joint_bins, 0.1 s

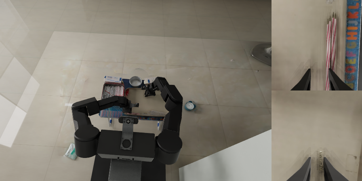R joints -67 13 79 -30 -5 73 -10, 537 -102 13, -11 49 -86, 98 20 -2, 19. L joints 49 -27 -78 89 50 -28 -61, 372 23 14, 0 -34 -94, -100 -2 0, 27. Camera -180 -43 1248, 52 2 -85, 7 -100 1

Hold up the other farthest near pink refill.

128 128 128 127 127 128 129 52 128 128 128 128 128 128 128 68
